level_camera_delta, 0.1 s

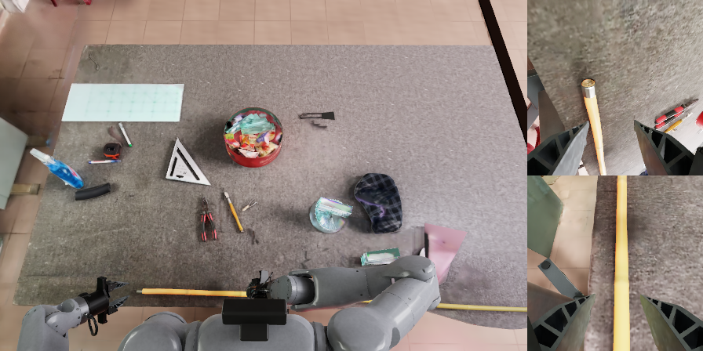R -56 1192 59, -57 82 1, 2 1 100, 41. L -454 1159 71, 50 79 36, 2 -43 90, 42. Camera 1253, 0 92 38, 100 1 0

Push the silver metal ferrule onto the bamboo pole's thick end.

R509480503501501500501 L500499500500500500499
